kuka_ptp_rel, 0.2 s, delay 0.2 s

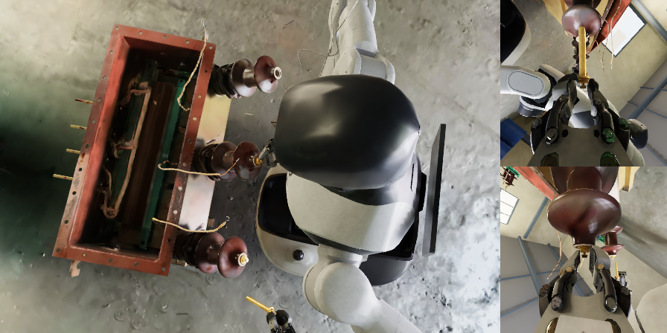R joints -68 -22 -10 -131 64 -44 -28, 201 -82 877, 75 55 -36, -63 45 -63, 16. L joints 162 -63 -138 -108 -50 7 -79, 90 376 954, 53 -75 -40, 68 9 73, 16. Camera 198 162 2134, 3 -17 -99, -98 -18 0

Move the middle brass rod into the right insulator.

R: PTP_REL {A1 -0.06, A2 0.92, A3 -0.24, A4 -0.45, A5 0.35, A6 -0.16, A7 1.35}
R: GRIP(0.0)
L: GRIP(0.0)
